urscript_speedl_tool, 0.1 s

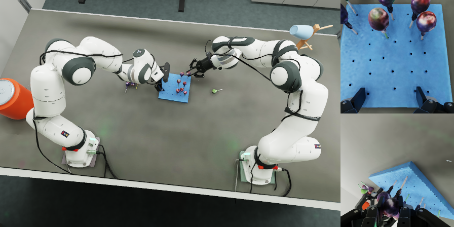R 142 1128 690, -78 61 -14, 49 46 -74, 28. L -23 1188 635, 37 93 -5, -13 0 -99, 85. Camera 1206, 2 94 34, 100 -2 0

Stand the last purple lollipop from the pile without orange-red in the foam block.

speedl(in_tool([0.001, -0.003, 0.000, -0.01, 0.02, 0.18]), a=5) # right
rq_move(255) # right
speedl(in_tool([0.000, 0.000, 0.000, 0.00, 0.00, 0.00]), a=5) # left
rq_move(14) # left
